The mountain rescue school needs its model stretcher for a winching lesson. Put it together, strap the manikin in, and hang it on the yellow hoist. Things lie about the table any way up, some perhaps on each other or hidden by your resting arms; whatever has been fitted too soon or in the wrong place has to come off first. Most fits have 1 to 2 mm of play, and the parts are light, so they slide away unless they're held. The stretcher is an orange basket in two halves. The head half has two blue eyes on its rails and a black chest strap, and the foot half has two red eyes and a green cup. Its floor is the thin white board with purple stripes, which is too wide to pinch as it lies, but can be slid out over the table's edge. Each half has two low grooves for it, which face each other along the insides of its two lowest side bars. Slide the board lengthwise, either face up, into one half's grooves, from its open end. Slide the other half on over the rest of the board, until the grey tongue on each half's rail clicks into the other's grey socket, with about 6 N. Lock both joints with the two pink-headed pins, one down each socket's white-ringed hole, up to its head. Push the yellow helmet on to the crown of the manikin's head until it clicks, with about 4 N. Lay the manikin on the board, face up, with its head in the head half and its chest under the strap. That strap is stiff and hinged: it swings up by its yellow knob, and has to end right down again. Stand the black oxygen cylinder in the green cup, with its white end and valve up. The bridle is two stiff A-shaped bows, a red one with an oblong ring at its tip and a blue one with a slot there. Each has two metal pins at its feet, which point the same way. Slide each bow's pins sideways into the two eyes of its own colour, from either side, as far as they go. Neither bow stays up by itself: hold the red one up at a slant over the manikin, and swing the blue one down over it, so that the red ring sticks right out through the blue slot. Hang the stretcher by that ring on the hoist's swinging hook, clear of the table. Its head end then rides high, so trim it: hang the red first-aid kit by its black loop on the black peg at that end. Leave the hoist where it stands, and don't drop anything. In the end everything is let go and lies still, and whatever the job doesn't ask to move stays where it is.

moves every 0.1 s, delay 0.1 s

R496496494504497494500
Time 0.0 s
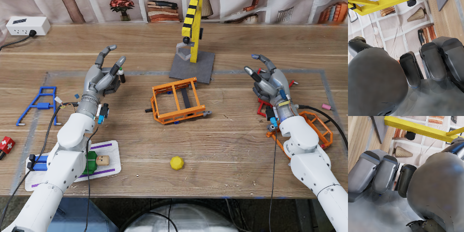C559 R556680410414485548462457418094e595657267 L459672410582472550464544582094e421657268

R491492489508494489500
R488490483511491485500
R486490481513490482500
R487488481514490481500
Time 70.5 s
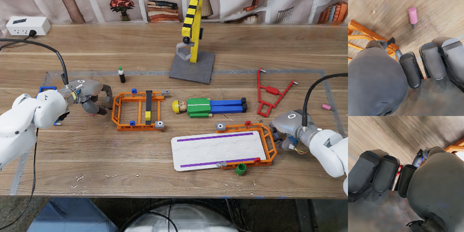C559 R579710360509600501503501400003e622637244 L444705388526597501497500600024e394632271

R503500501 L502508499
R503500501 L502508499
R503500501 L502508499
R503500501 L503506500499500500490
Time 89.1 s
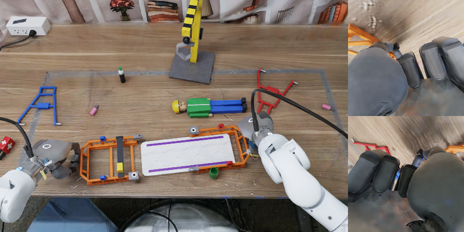C559 R558710358528596503503502400003e610651252 L426709340518598508482495598004e386620224

L509500500
L505500501
L505500501
L506500501
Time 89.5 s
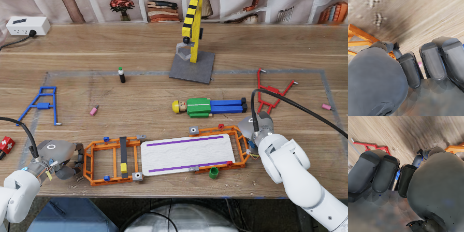C559 R558710358528596503503502400003e610651252 L429709340517598508482496598004e386621225

L506500501
L507500501
L508500501
L507500500
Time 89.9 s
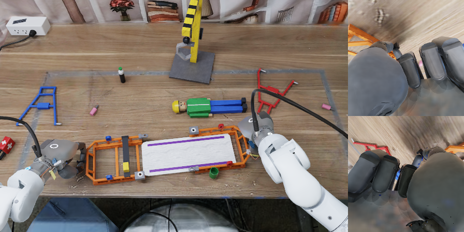C559 R558710358528596503503502400003e610651252 L431709341517598508482495598004e386621226

L507500500
L507500500
L506500500
L507500501
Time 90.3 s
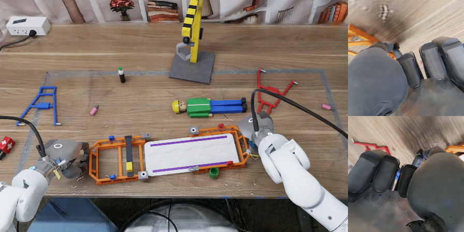C559 R558710358528596503503502400003e610651252 L433709341517598508482495598004e386622227

L508500501
L506499501
L503499500
hold
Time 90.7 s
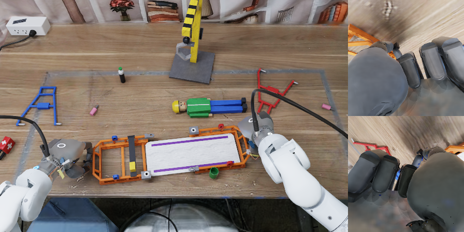C559 R558710358528596503503502400003e610651252 L435709341517598508482496598004e387623227

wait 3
L503500501
L506500501
L507500501
L507500501
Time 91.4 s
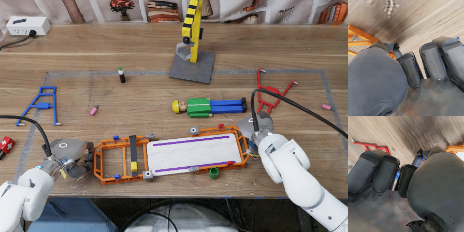C559 R558710358528596503503502400003e610651252 L437709341517598508482495598004e387623228

L507500502
L507500501
L507499501
L507500501
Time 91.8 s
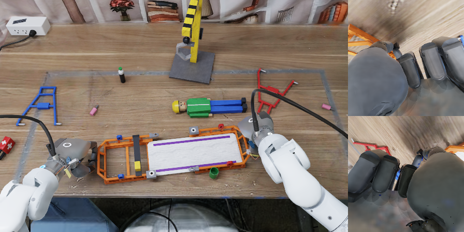C559 R558710358528596503503502400003e610651252 L439709342517598508482495598004e387624229

L507499501
L507499501
L507500502
L507500502
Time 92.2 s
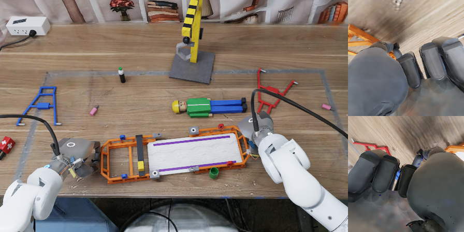C559 R558710358528596503503502400003e610651252 L442709342517598508482496598004e387625230

L507499502
L508499501
L507499501
L507500502
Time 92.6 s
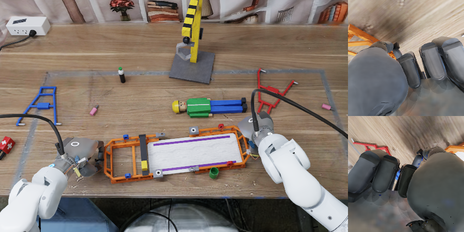C559 R558710358528596503503502400003e610651252 L444709342517598507482496598004e388627231

L507499502500500500499
L507499502
L507499502
L508500502
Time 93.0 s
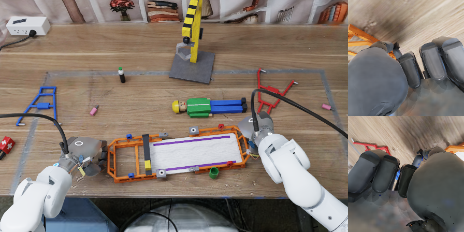C559 R558710358528596503503502400003e610651252 L446709342517598507483496598004e388628232

L507500502
L507499501
L507499501
L507499501
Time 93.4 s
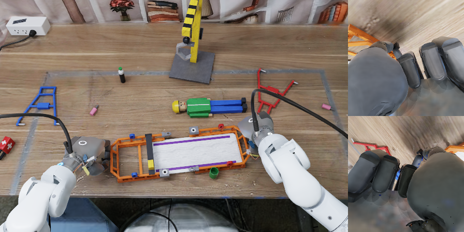C559 R558710358528596503503502400003e610651252 L449709343517598507483496598004e389630233

L508499502
L508499502
L507499502
L507499502
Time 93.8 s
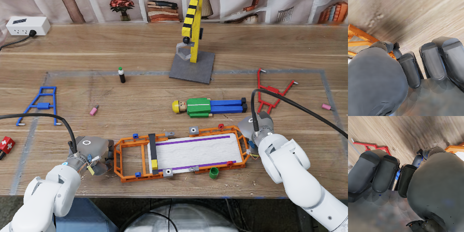C559 R558710358528596503503502400003e610651252 L451709343517598507483496598004e390632234

L508499502
L508499502500500500499
L508499502
L508499502
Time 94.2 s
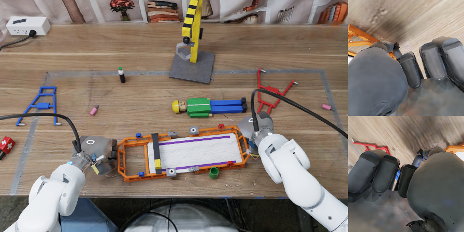C559 R558710358528596503503502400003e610651252 L454709343516598507483496598004e391634235

L507499502
L508499502
L508499502
L508499502
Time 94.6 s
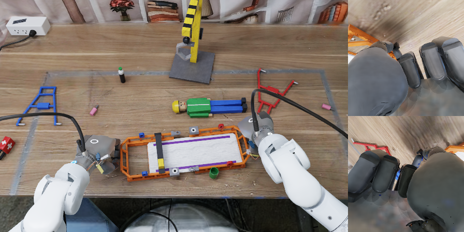C559 R558710358528596503503502400003e610651252 L456709344516598507483496598004e392636236

L507499502
L508499502
L508499502
L508499502
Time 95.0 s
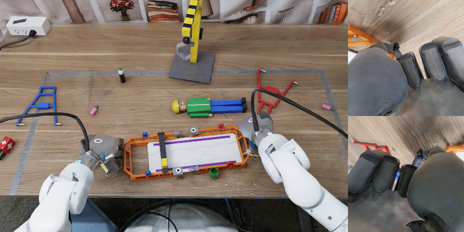C559 R558710358528596503503502400003e610651252 L459709344516598507483496598004e393638237

L508499502
L507499502
L505499501
L503499501
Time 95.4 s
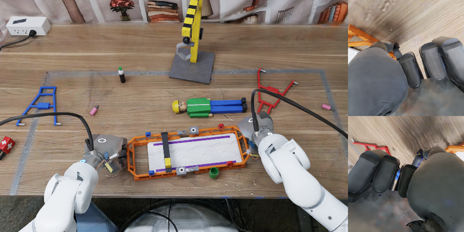C559 R558710358528596503503502400003e610651252 L461709344516598507483496598004e394639238

L501499501
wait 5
L505499501501501501499
L508500501
L511501501
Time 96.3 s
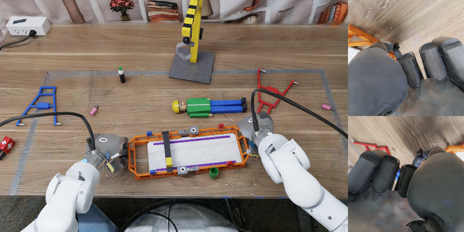C559 R558710358528596503503502400003e610651252 L462709345516598508483495598004e395640239

L511501501
L510501501
L510501500
L511501500
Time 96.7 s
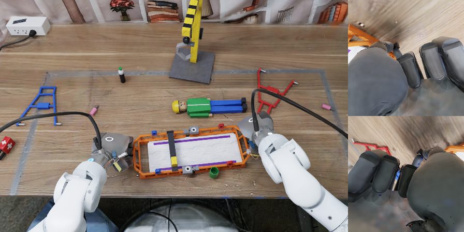C559 R558710358528596503502502400003e610651252 L466709346515599508483495598004e397643240

L513501500
L513501500
L512501500
L509501499
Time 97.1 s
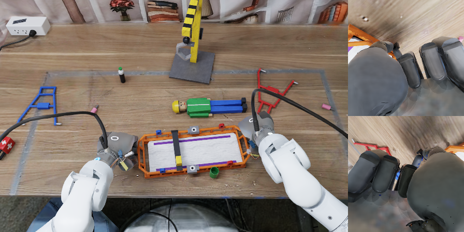C559 R559710358528596503502502400003e610651252 L469709346515599508483494598004e400646241

R497501499 L507501498
R496501499 L506501497
R496501499 L503501497
R496501498 L500501497
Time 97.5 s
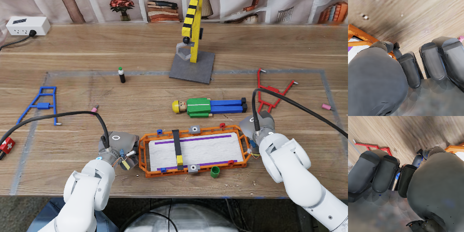C559 R559710358529596503502503400003e610651252 L470709347515599508483494598004e400646242

R496501498 L500500497
R496501499 L498500497
R498500499 L496500497
L497500498
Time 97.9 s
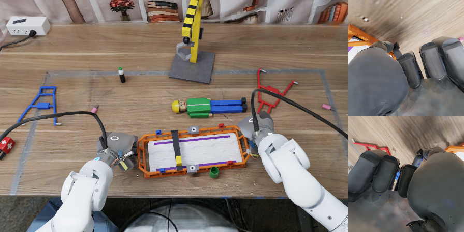C559 R558710358528596503502502400003e610651252 L469709346516598508483495598004e399646241

hold
hold
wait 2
R501500500500500499522 L500501499500500501521
R501500500500500499522 L500501499499500501521
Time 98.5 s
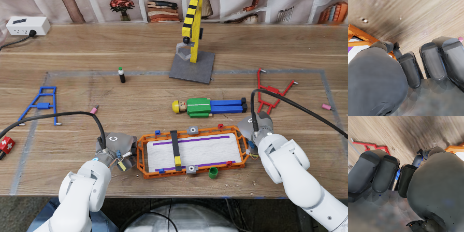C559 R558710358528596503503502400005e610651252 L468709346515598508483495598005e399645241

R501500500499500500512 L500501499499500500513
hold
hold
hold
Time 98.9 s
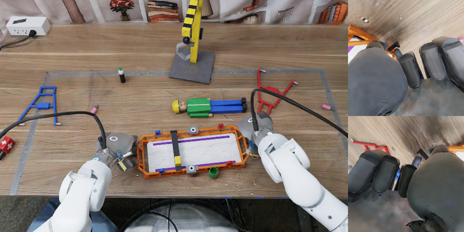C559 R558710358528596503503502400019e610651252 L468709346515599508484495599020e399645241

hold
R498491500 L498490499
R495482500 L496479498
R501477507501502499500 L488476509502494498500
R511478513501504498500 L481480517503489496500
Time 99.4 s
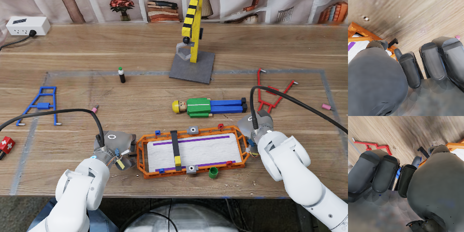C559 R558706357529596501502501400019e610650254 L467704346515599508482495598020e398644241

R529487524500508496500 L474490527503482494500
R544496533499510494500 L470496535504478492500
R553501537499512493500 L467501540505476491500
R554502537499512493500 L466501541505475491500
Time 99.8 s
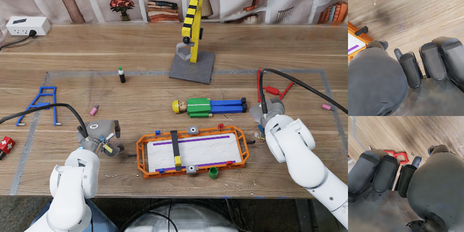C559 R570703366535593497492500400019e609650260 L456701356520596517458493590020e402648241

R553502537498512493500 L467501540505475491509
R553502537498512493500e497492533 L467499541505476491509
R552501537499512493513e496490534 L467499541505476491515
R552501536499512492513 L466499542505475491511
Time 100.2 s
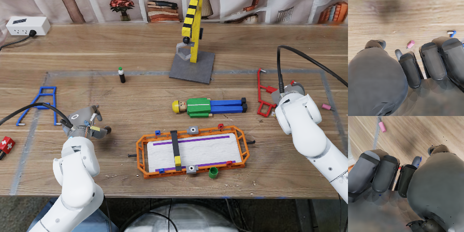C559 R591705380543589488475499403022e607648271 L442702371523592531429494570030e415657246

R552501536498511493513 L472499537505478492506
R551502536498511493508 L476498533504481493500e541513523
R546501533499510494505 L483499524503487494500e535510516
R538501529499509495500 L489500516502490495500
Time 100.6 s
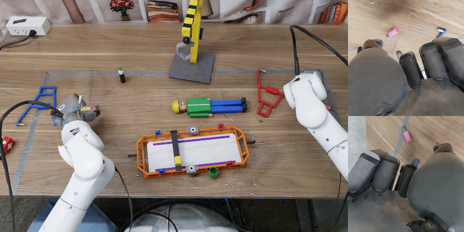C559 R611706393550584478461500408037e603645284 L431702384521588543412498548038e428663255

R528500521499507496500 L493500508501495498500
R519500515499505498500 L498499504
R508500508 Le509502498
R502499503 Le509503498
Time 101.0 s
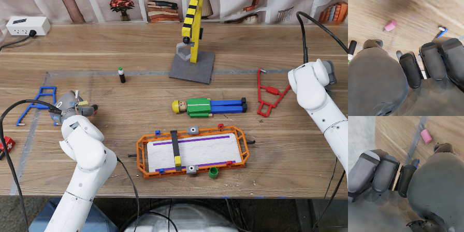C559 R622707400552581473453500412038e598642293 L428701387521587545409499542038e433664258

L500502499
L499502499
hold
hold
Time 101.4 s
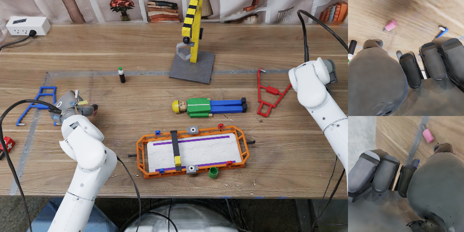C559 R622707401552581472452500412038e598641294 L429702387521587545409500542038e435664258

hold
hold
hold
hold
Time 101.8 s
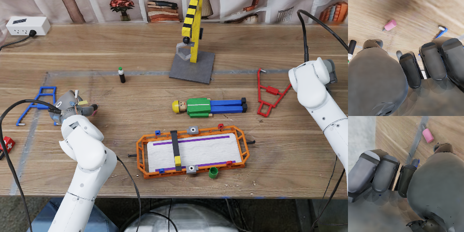C559 R622707401552581472453500412038e598641294 L428702387521587545409500542038e435664257

hold
R508508496500500500495 L500514499500499500495
R514515492500500500495 L500525498500499500495
R516515489 L501525496
R514514490 L500520498
R512512493 L500516502e513502499
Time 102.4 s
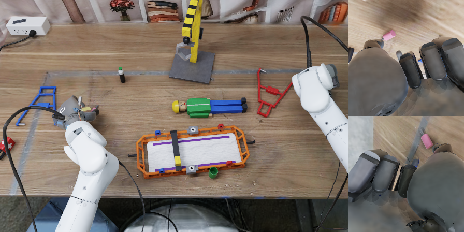C559 R625711399552581473453500412035e599642292 L428709387520587545409500542035e438665256

R512512492 L501516501500499499500e513502500
R508507494 L500510500
R507506496 L500507502
R507506497 L501506504
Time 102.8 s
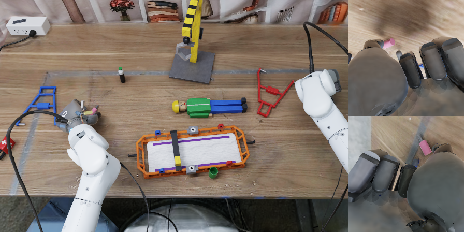C559 R628714398552581473453500412035e600643291 L429714387521587546409500541035e442666256

R507507496 L502506505
R506507495 L502506504
R506507496 L502505504
R505506497500500500487 L502504504500500500487
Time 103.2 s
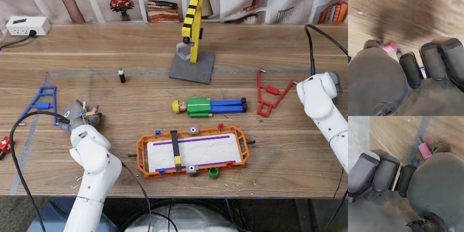C559 R629716397552581473453500412035e600643290 L429717389521587545409500541035e443666257

R503506499500500500487 L501502505500500500487
R502504499 L500501503
R501502499
R501500499500500499480 L501501501500500500480
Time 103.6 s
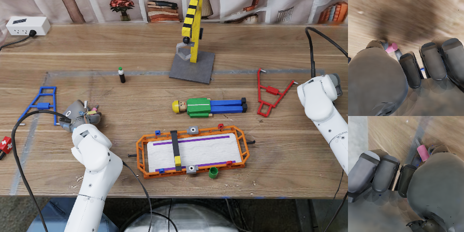C559 R630718397552581473453500412021e599643290 L429718390520587546409500541021e443666258

R501500499500500499479 L501501501500500500479
R501501499500501500493 L500500500500500500492
R501501499500501500493 L501500500500500500492
R501500499500500500493 L501500500500500500492
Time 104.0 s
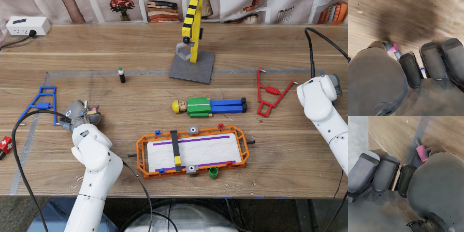C559 R630718397552581473453501412010e599643290 L429718390520587546409500541011e443666258

hold
hold
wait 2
R500489500 L500488500
R500477500 L500476500
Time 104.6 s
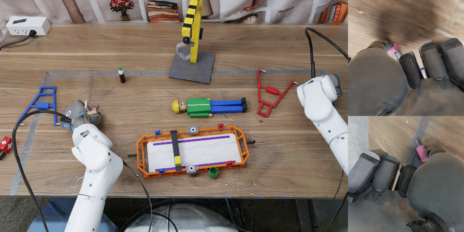C559 R630718396552581473453500412010e600643289 L430717390521587545409501541011e443666258

R491472495501497506493 L506471500503507503492
R482474488500494511493 L514474499505513505492
R475480479500491516493 L521486492505519508492
R469485475500489519493 L525491490506522509492
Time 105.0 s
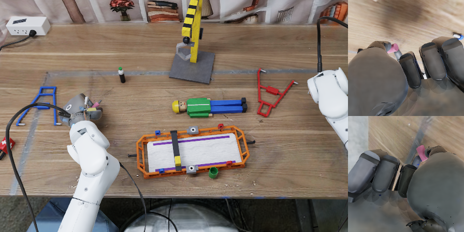C559 R624709393543587474458494409010e607641284 L435708390523586546414495552011e438665254

R469487473500488519493 L526495488506523510492
R469487472499488520493 L525496488505523511492
R470487472499489520493 L525495488504522512492
R472487473500489519493 L526494489504522513492
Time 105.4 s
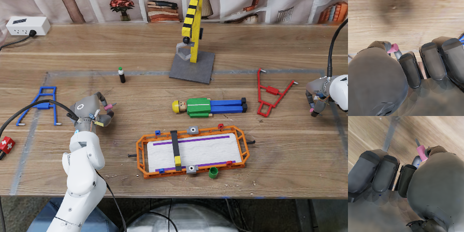C559 R610704382519596478478482404010e617638271 L446706386526586544437481575011e427663245

R471489473500489520493e515489476 L527493491504522515492
R471490472499489520493e512489479 L527493491504521516492
R472490472499489519493 L528492492503521516492
R472491472499489520493 L529491492503520516492
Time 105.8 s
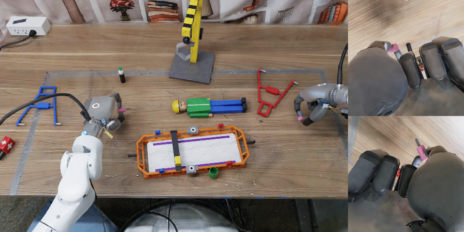C559 R595699371493597477500477403010e622635263 L457704382522589541467468589011e417659244

R471492472498489520493 L528489493504520517492
R471492473498490520493 L529490493504520517492
R469492474499489520493 L529490493504518518492
R469493473499489521493 L529489494504517519492
